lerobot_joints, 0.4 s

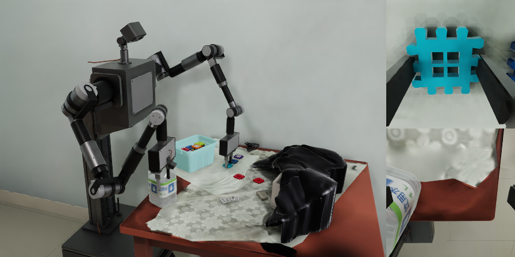R joints 136 -66 -89 -106 36 150 15, 393 -420 179, 1 1 -100, -1 -100 -1, 82. L joints -29 101 77 -84 9 -35 -13, 510 150 17, -2 0 -100, 17 98 -1, 43. Camera 955 -1611 881, -32 88 -34, 94 34 0
{"right_j1.pos": 136.4, "right_j2.pos": -65.9, "right_j3.pos": -89.4, "right_j4.pos": -106.3, "right_j5.pos": 35.8, "right_j6.pos": 150.1, "right_j7.pos": 14.7, "right_grip.pos": 100, "left_j1.pos": -28.7, "left_j2.pos": 101.0, "left_j3.pos": 77.4, "left_j4.pos": -83.9, "left_j5.pos": 9.2, "left_j6.pos": -35.4, "left_j7.pos": -13.0, "left_grip.pos": 52}

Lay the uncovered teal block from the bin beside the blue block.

{"right_j1.pos": 136.4, "right_j2.pos": -65.9, "right_j3.pos": -89.4, "right_j4.pos": -106.3, "right_j5.pos": 35.8, "right_j6.pos": 150.1, "right_j7.pos": 14.7, "right_grip.pos": 100, "left_j1.pos": -28.0, "left_j2.pos": 100.0, "left_j3.pos": 76.2, "left_j4.pos": -83.4, "left_j5.pos": 12.2, "left_j6.pos": -35.7, "left_j7.pos": -14.6, "left_grip.pos": 69}
